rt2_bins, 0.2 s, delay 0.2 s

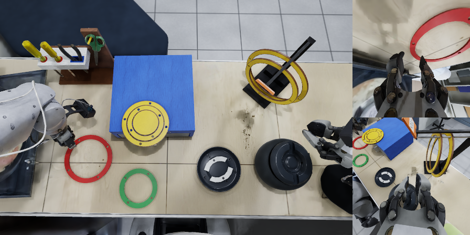R 361 -297 232, 61 61 -51, 71 -70 0, 17. L 353 404 46, -18 16 -97, -67 -74 0, 36. Camera 240 37 753, 28 0 -96, 1 -100 0

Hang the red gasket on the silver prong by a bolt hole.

0 128 128 128 128 128 128 218 128 127 117 128 128 128 181
